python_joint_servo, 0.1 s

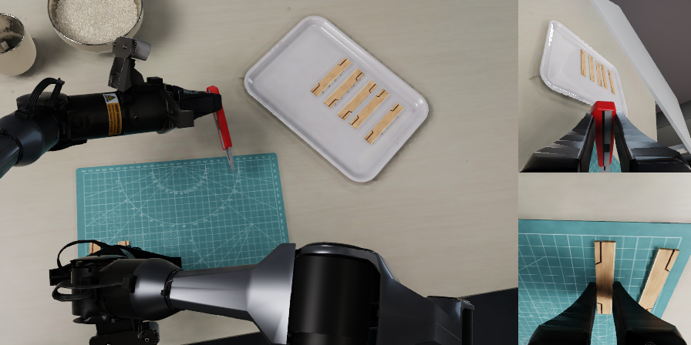R joints 81 122 -78 -16 50 -93, 161 74 17, 23 -3 -97, 7 100 -2, 14. L joints -31 119 -68 72 -58 -94, 359 -68 109, 14 -95 -29, -57 -31 76, 16. Camera -2 -1 850, 31 -15 -94, -16 -98 10
right.servo_j([1.411, 2.125, -1.365, -0.271, 0.876, -1.620])
right.gripper.move(0.014)
left.servo_j([-0.542, 2.082, -1.185, 1.263, -1.013, -1.639])
left.gripper.move(0.016)

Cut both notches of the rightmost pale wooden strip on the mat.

right.servo_j([1.386, 2.002, -1.205, -0.277, 0.833, -1.657])
right.gripper.move(0.000)
left.gripper.move(0.000)
